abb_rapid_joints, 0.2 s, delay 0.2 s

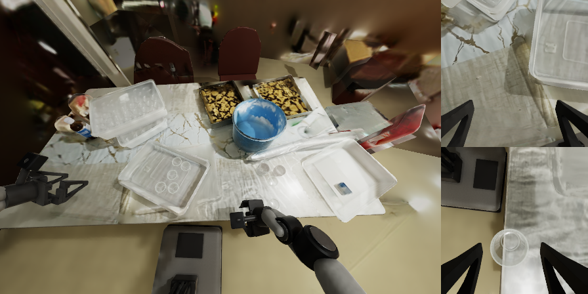R joints -2 90 -28 -107 6 -18 -54, 348 -325 72, -6 46 -89, 99 12 0, 61. L joints 15 39 24 -146 31 89 -18, 452 285 187, 51 -14 -85, -26 -97 0, 89. Torso joints 669. Base. Camera 371 -246 621, 45 3 -89, 2 -100 -2
T_ROB_R: MoveAbsJ [-2.4,90.2,-27.8,-107.5,6.3,-17.7,-53.6], vmax, fine, tool0;
T_ROB_R: g_MoveTo 61.4;
T_ROB_L: MoveAbsJ [14.9,39.1,23.9,-146.2,30.5,89.1,-18.5], vmax, fine, tool0;
T_ROB_L: g_MoveTo 89.3;
Set_torso [668.8];
Set_base [0.0,0.0,0.0];

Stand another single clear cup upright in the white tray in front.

T_ROB_R: MoveAbsJ [-0.4,85.6,-26.6,-103.9,2.9,-18.0,-53.6], vmax, fine, tool0;
T_ROB_R: g_MoveTo 62.5;
T_ROB_L: g_MoveTo 89.9;
